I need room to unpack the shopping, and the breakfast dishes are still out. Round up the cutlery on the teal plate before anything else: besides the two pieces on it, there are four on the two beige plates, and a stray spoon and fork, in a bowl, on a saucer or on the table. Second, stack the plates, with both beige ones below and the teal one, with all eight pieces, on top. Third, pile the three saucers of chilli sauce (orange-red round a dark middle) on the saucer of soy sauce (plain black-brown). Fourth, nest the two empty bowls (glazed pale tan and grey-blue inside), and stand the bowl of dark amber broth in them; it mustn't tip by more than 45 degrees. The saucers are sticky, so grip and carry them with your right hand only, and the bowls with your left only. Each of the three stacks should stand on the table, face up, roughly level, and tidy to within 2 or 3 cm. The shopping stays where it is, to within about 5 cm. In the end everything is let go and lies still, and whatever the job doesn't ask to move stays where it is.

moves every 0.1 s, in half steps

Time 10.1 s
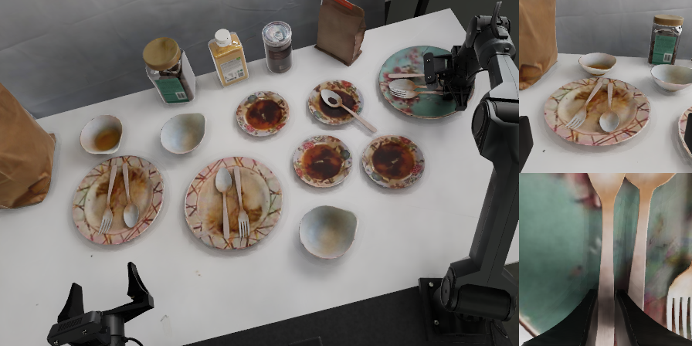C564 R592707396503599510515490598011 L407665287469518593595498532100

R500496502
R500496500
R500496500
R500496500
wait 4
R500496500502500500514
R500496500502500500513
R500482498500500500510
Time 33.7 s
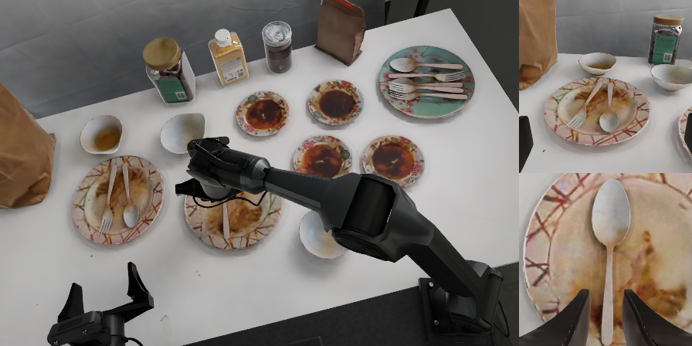C564 R454689330486598513599512509022 L407665287469518593595498532100

hold
hold
hold
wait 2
R500510502498500500507
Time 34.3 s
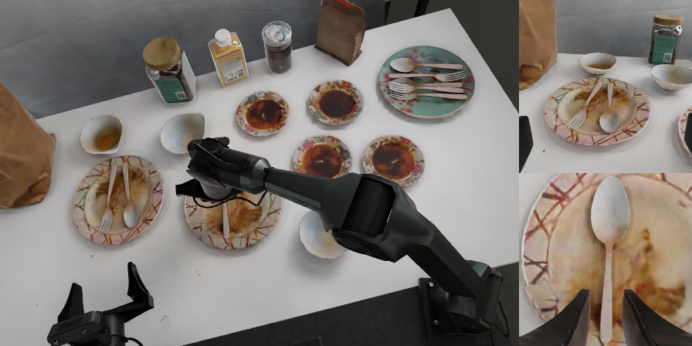C564 R454689330487598512599512509022 L407665287469518593595498532100

R498518501499500498507
R495544503497500495500
R492568506496502493500
R490576508497502495500
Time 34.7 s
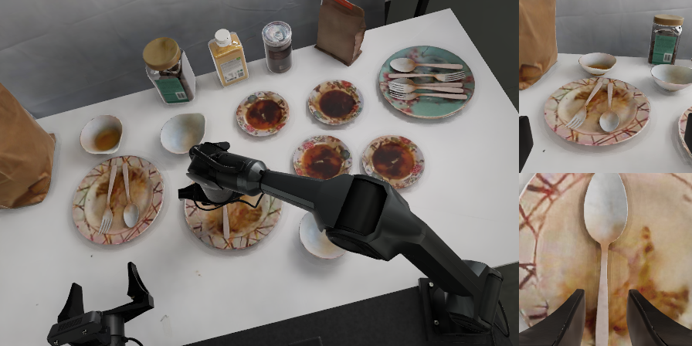C564 R454696329491599510599508509029 L407665287469518593595498532100

R487574511
R485556513
R489544510
R496530507
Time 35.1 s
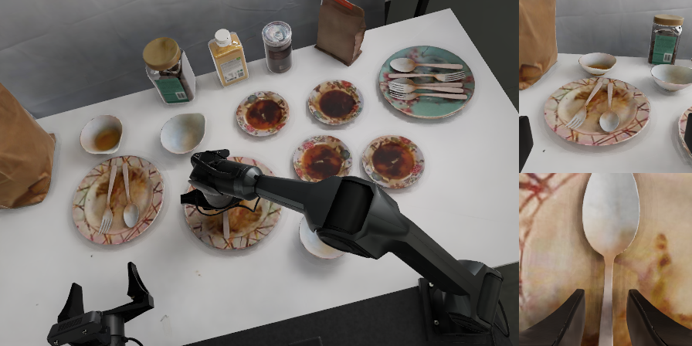C564 R453704330490599509599509509029 L407665287469518593595498532100

R499518506
R499512506
R501510506
R501508506
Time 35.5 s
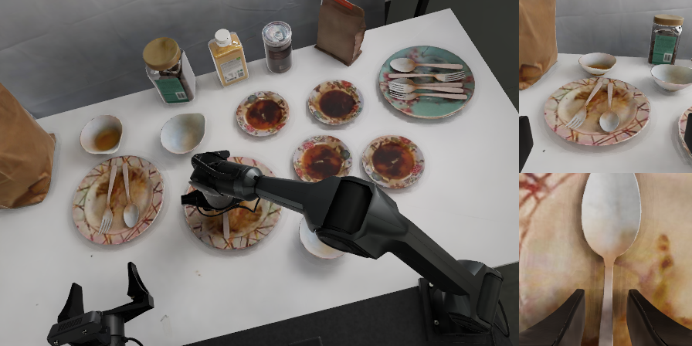C564 R452705330490599509599509509029 L407665287469518593595498532100

R499508506
R501508504
R501506504
R503504505
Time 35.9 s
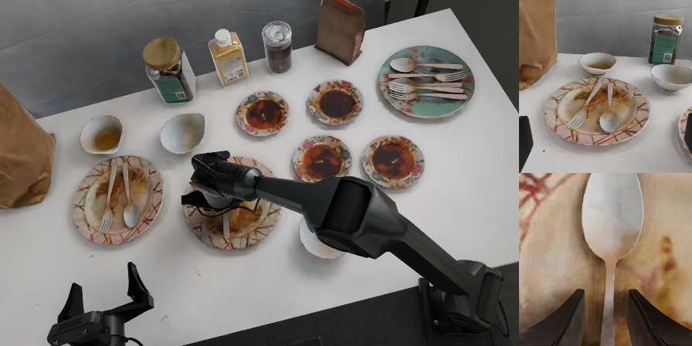C564 R452706330490599510599509509029 L407665287469518593595498532100

hold
hold
hold
hold
hold
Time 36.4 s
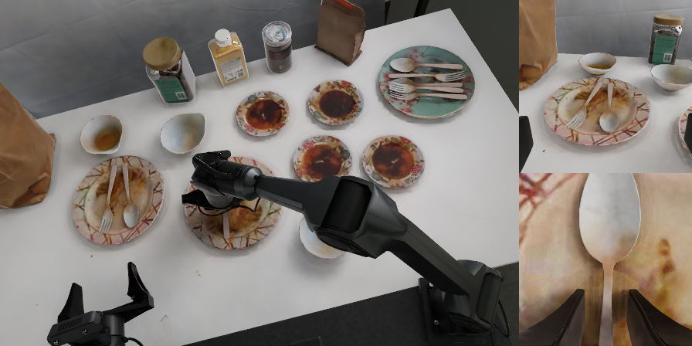C564 R452706331490599510599509508029 L407665287469518593595498532100

R500500498500500500471
R500500500500500500471
R500498500500498500485
R498498500500498500494
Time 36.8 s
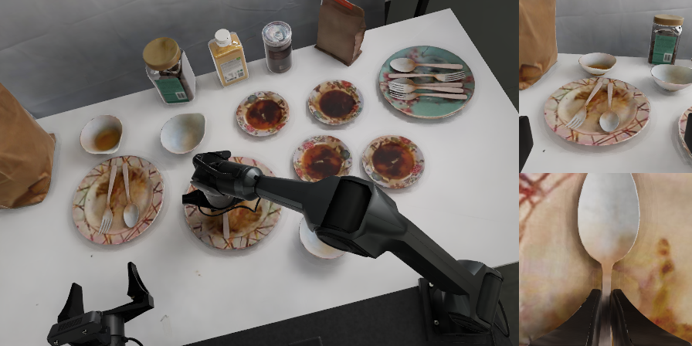C564 R453706331490599510599509508007 L407665287469518593595498532100

R498498500500500500494
R500498500500500500494
R500486500
R500472500
R521452513500506500494
R543434529501512502494
R586434555500526500494
